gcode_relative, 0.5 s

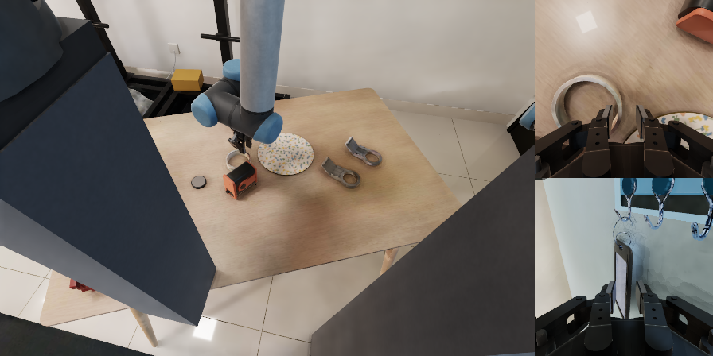R 385 -933 201, -56 -79 -26, -82 58 0, 24. L 481 207 47, 1 0 -100, 93 -38 1, 28. Camera -120 -1 716, 58 13 -80, 21 -98 0

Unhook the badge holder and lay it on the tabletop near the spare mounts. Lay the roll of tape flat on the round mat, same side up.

T1 G91 G1 X2.2 Y-1.9 Z0.9 A0.0 B0.0 C0.0 S0.0
T2 G91 G1 X0.2 Y0.3 Z0.1 A0.0 B0.2 C0.0 S0.0
